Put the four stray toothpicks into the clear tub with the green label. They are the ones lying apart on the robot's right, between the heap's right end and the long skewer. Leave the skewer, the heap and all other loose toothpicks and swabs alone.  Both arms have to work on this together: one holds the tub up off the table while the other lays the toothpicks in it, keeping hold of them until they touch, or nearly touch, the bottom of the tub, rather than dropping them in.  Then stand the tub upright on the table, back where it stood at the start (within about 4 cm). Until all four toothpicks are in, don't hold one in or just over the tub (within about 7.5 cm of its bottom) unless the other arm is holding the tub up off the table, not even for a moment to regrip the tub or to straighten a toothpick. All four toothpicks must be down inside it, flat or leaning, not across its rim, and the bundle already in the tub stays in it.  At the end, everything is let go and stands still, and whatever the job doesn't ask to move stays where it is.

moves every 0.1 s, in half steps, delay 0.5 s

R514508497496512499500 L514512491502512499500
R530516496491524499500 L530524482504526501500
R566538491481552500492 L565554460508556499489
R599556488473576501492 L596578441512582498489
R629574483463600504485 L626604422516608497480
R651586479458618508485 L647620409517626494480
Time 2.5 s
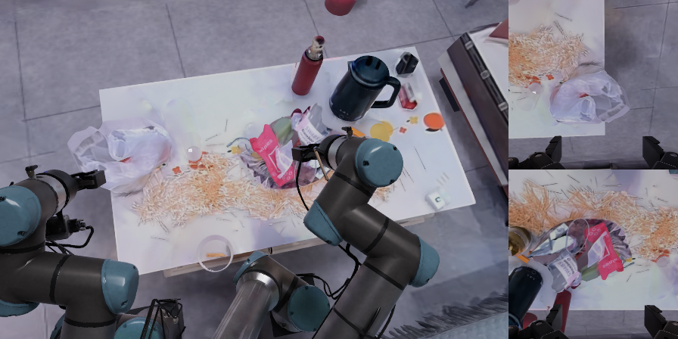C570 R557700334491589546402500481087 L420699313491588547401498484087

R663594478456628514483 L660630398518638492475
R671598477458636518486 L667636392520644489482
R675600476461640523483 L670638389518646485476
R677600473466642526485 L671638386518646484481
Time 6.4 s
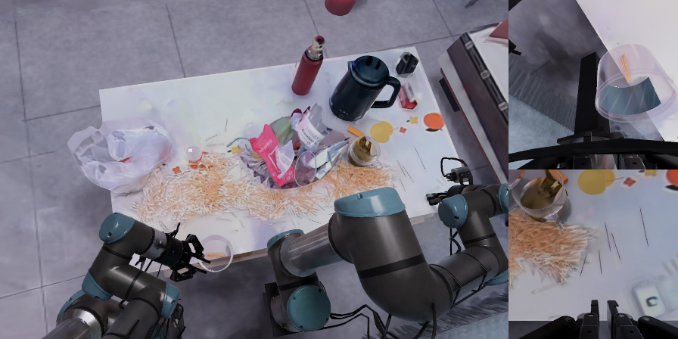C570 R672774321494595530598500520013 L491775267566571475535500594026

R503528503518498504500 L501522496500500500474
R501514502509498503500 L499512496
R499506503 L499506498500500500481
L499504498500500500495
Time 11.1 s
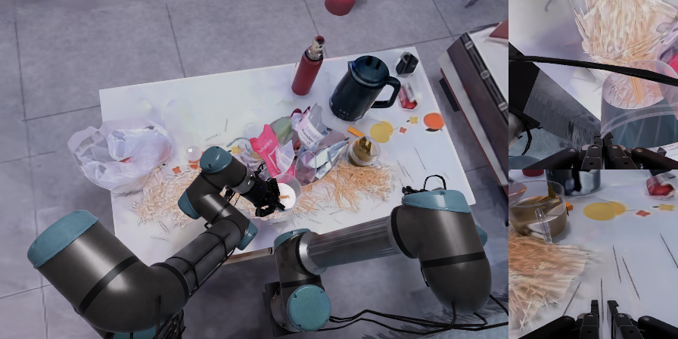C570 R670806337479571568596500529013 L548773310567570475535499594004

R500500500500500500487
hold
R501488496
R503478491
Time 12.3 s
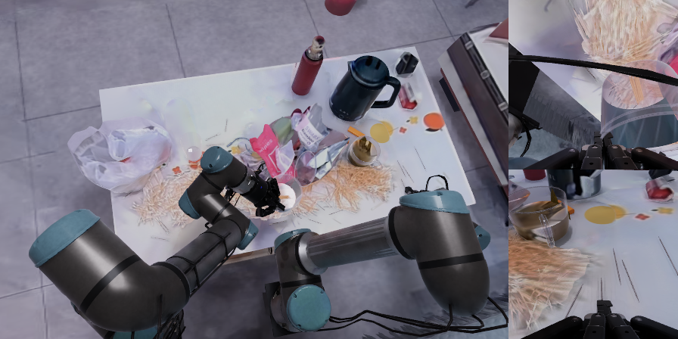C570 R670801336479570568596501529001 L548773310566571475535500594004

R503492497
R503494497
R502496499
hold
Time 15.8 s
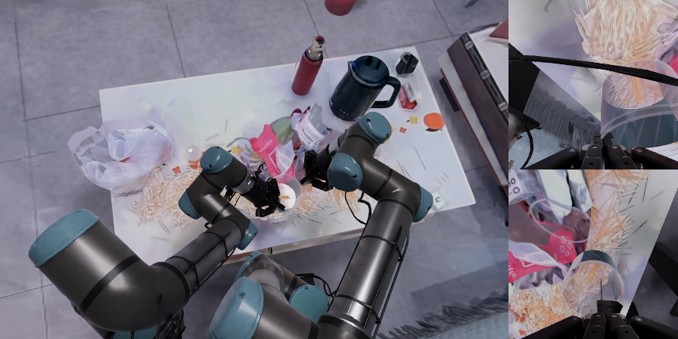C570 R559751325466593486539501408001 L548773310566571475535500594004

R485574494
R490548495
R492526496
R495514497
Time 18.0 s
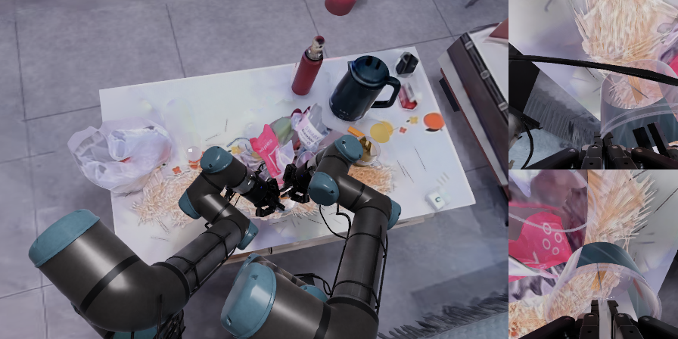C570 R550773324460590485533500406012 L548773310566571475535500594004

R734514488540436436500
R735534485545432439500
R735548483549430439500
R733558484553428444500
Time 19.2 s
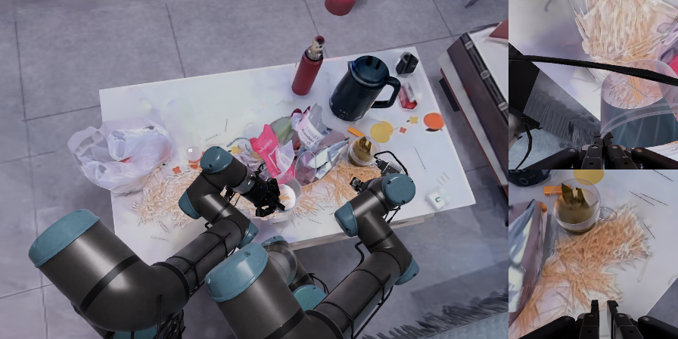C570 R617771323513596525584503446012 L548773310566570475535500594004

R614590488539466489500
R577564489525478494500
R546540493515488495500
R526522496508494497500
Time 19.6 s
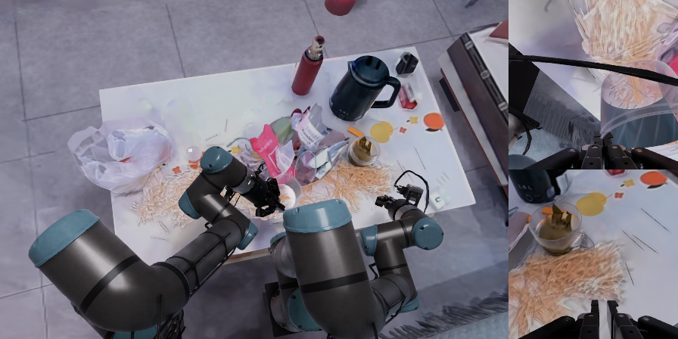C570 R642783321512584553597502475012 L548773310566571475535500594004

R514510497
R508504497
R506502498
hold
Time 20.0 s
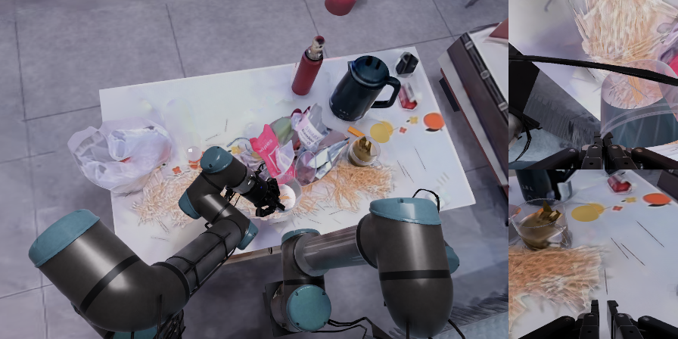C570 R656794320506573568600501491012 L548773310566571475535500594004

hold
hold
hold
hold
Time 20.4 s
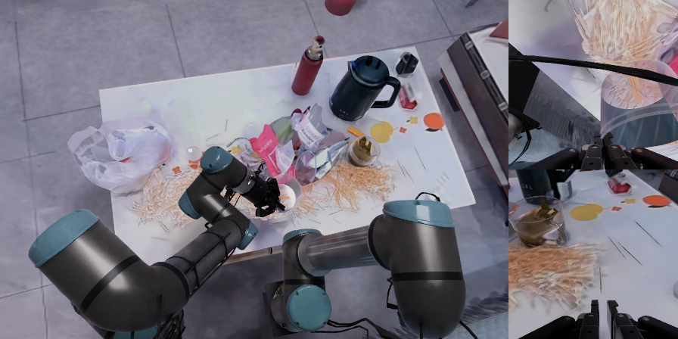C570 R658796320505571570600500493012 L548773310566571475535500594004

hold
R499506517
R501514534
R502530563
R503544585
R503552585
R502556577
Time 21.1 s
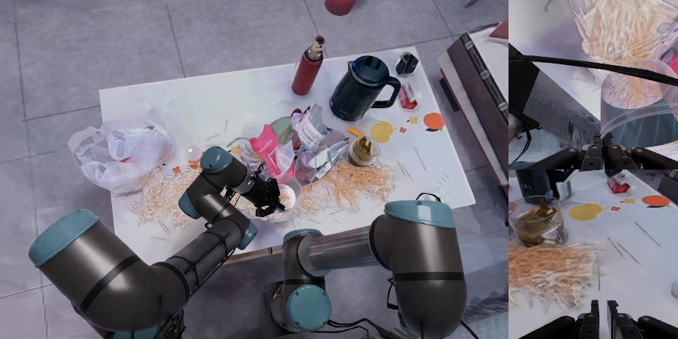C570 R659796320505571570600500493012 L548773310566571475535500594004

R501548554
R499540536
R501528521
R499518511
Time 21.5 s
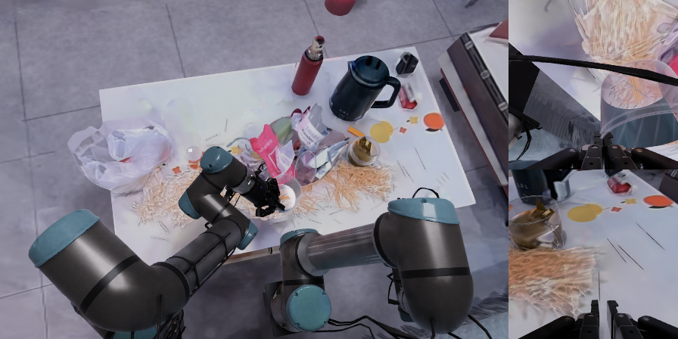C570 R659799326505571570600500493012 L548773310566571475535500594004

R500510506
R499506503
R499504503
hold
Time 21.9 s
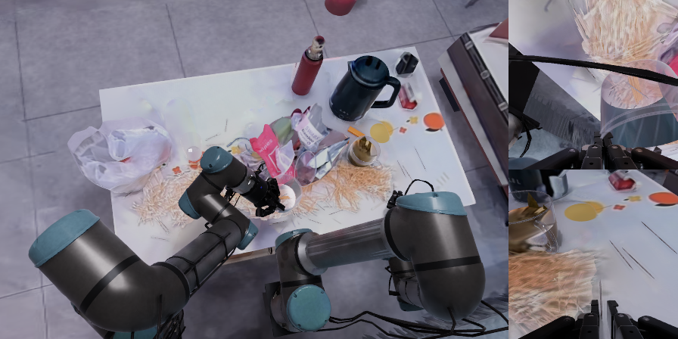C570 R660805333505571570600500493012 L548773310566571475535500594004

hold
hold
R497504499
R497504499500498500488
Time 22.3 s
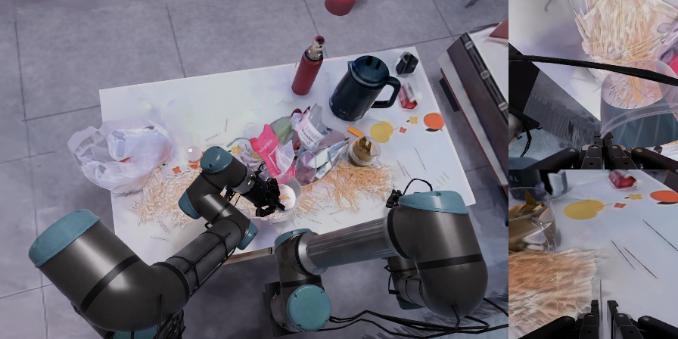C570 R660806334505571570600500493012 L548773310566571475535500594004

R497504499500498500488
R497504499500500500488
R497504499
R500492494
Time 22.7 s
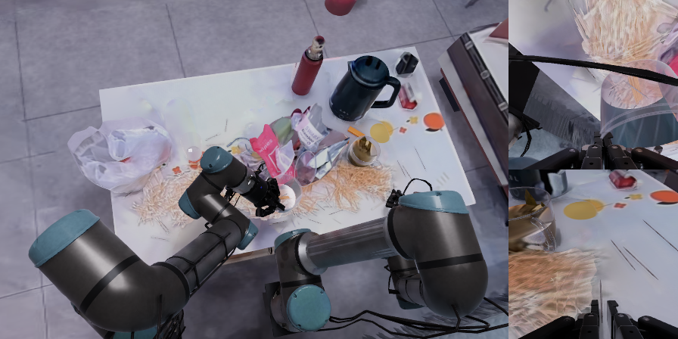C570 R660806334505571570600500493012 L548773310566571475535500594004

R498476488
R498454480
R498432473
R498430473
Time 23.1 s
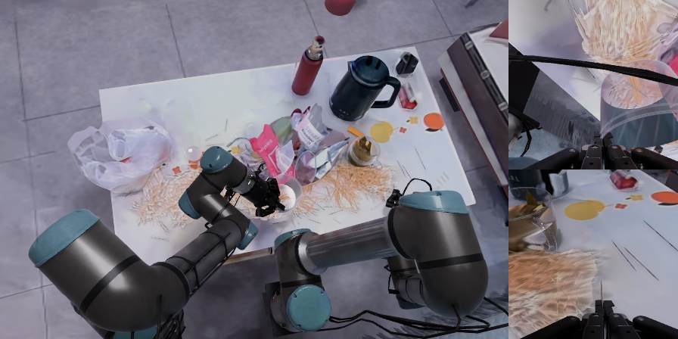C570 R660806335505571571600499493002 L548773310566571475535500594004

R498434475
R498452482
R498468488
R499482492
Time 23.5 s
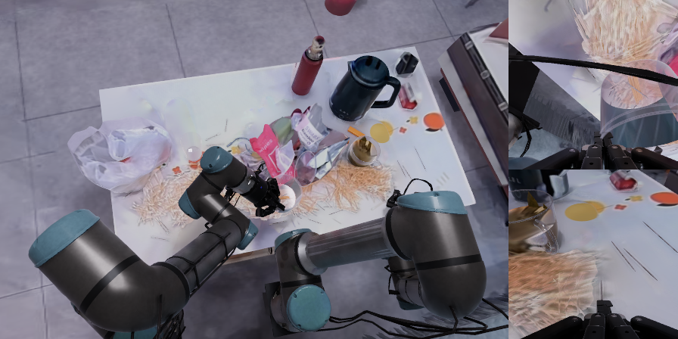C570 R659804334505571570600500493001 L548773310566571475535500594004

R499490496
R499494498
hold
hold
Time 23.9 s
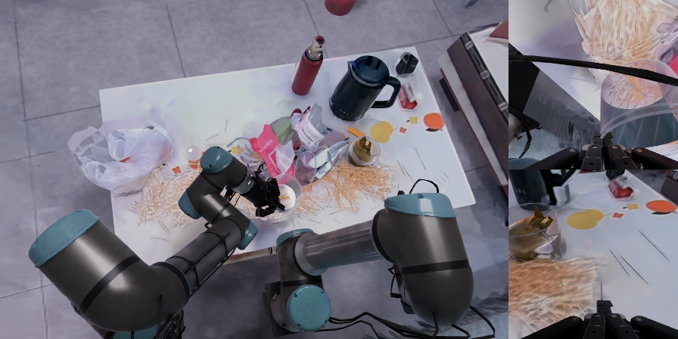C570 R659796331505571570600500493001 L548773310566571475535500594004

hold
hold
hold
R489488499496502501499
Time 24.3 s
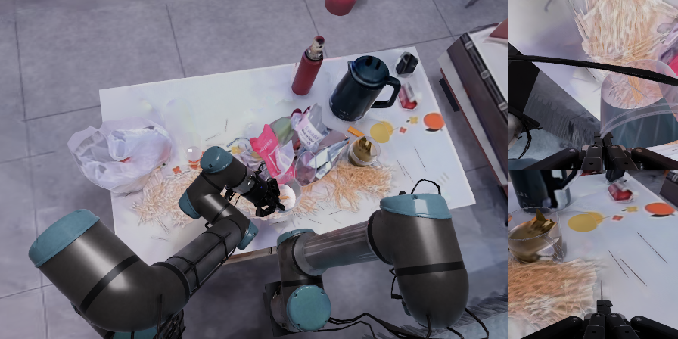C570 R659795330505571570600500493001 L548773310566571475535500594004

R477472499492506503499
R445434499482516504499
R419400497472526505499
R382374495460538507499
R356360491453548509499
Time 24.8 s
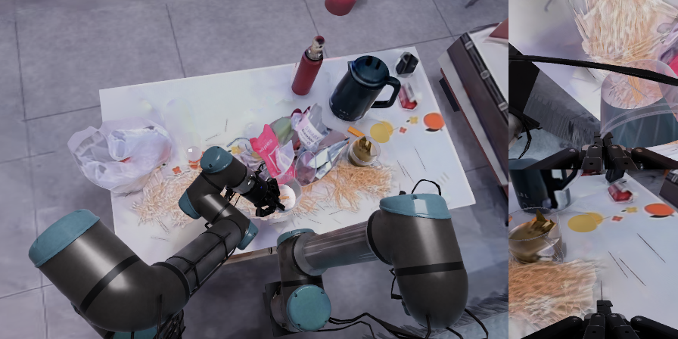C570 R659794330506571570600500493001 L548773310566571475535500594004

R330362489446558514499
R312370486441564518499
R297380485439570525499
R290388483437572527499
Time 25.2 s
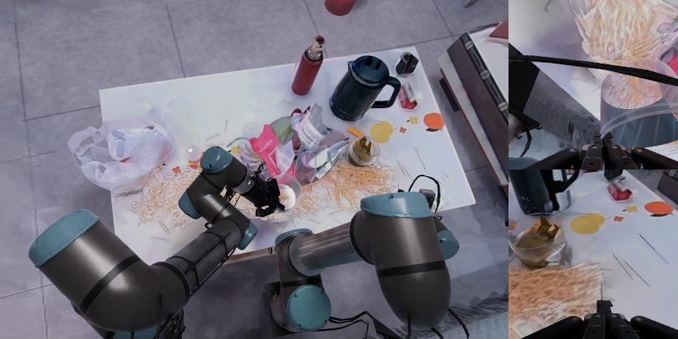C570 R654788330508575565599501487001 L548773310566571475535500594004

R283392481439574533499
R281396480439574537499
R277404481442572542499
R275412482444572546499
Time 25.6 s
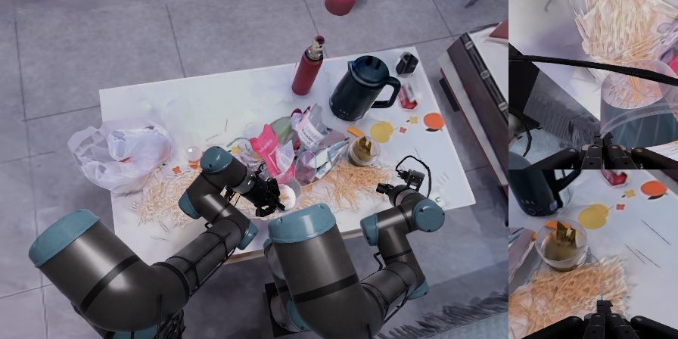C570 R635772330514588545594502466001 L548773310566571475535500594004

R275426482449568551499
R275438482452566554499
R277460483458562558499
R281478486461560559499
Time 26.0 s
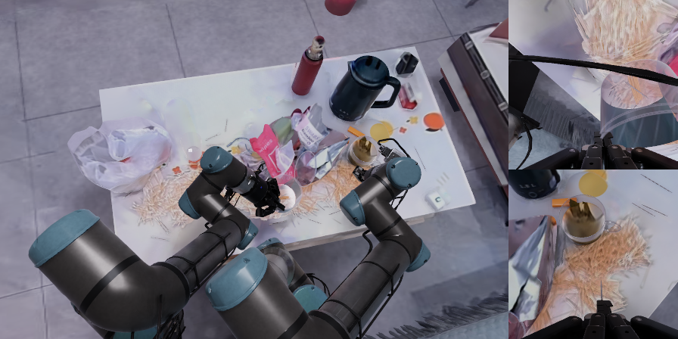C570 R609760328510598517579503438001 L548773310566571475535500594004

R308520488469548552499
R338560488477540544499
R382596488484526528499
R418624487489516518499
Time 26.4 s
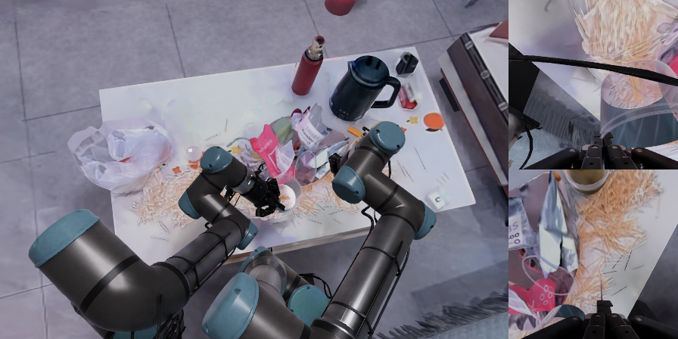C570 R579751327487599494555502416001 L548773310566571475535500594004

R446638489495508510499
R461646490497504505499
R472628490
R479608492
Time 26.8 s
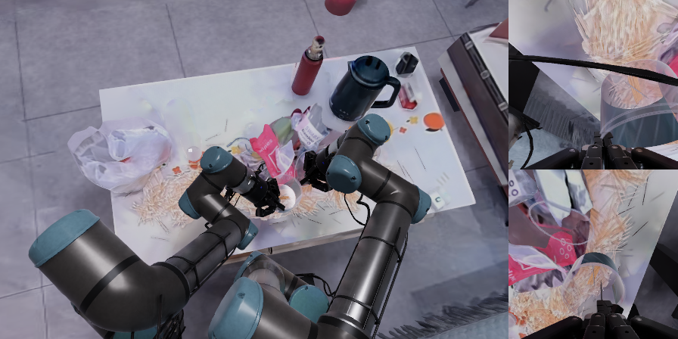C570 R559753326467593487538501408001 L548773310566571475535500594004

R485574492
R490544495
R494524496
R497510497
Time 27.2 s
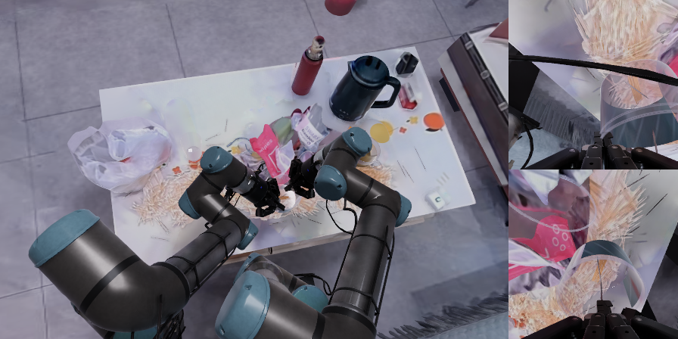C570 R551768325461591486533500406001 L548773310566571475535500594004

R497504499
hold
hold
hold
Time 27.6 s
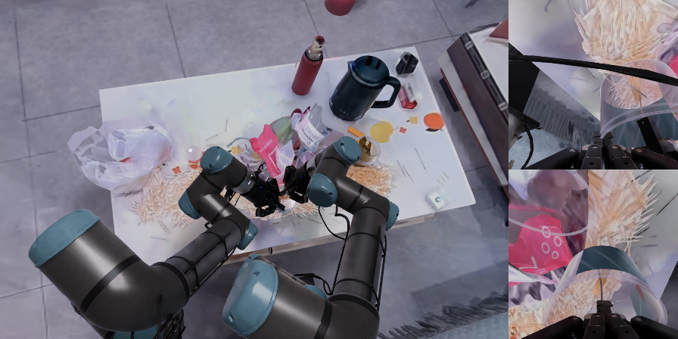C570 R549779324460591486533500406001 L548773310566571475535500594004

hold
hold
R502500499500500500514
R502500499500500500512
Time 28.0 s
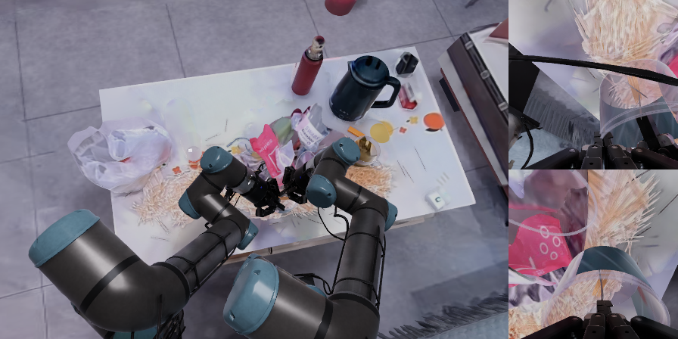C570 R549780324460591486533500406001 L548773310566571475535500594004

R504482501500500500512
R509462503500500500512
R519422506
R529386511
R570378513505488490500
R606380513508476480500
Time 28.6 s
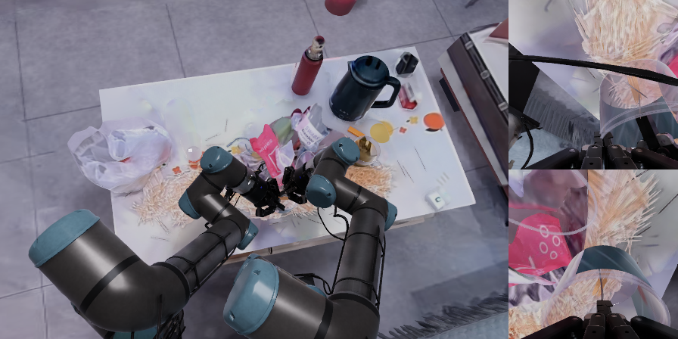C570 R549780324460591486533500406005 L548773310566571475535500594004

R654412512515460468500
R690444513520448460500
R715476513527438453500
R730496514532430451500
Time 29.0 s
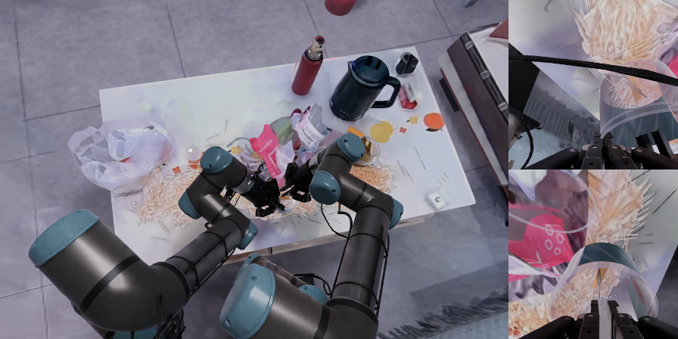C570 R551772324460591486533500406013 L548773310566571475535500594004

R737512514539424451500
R736524512541422453500
R735536511545418458500
R733544511548416459500
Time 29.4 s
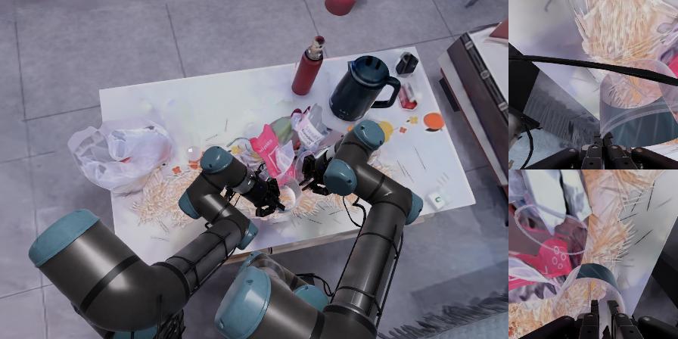C570 R566761326472595486546500411013 L548773310566571475535500594004

R733550511551414464500
R730554512553412470500
R729556511557410475500
R727556511558410479500
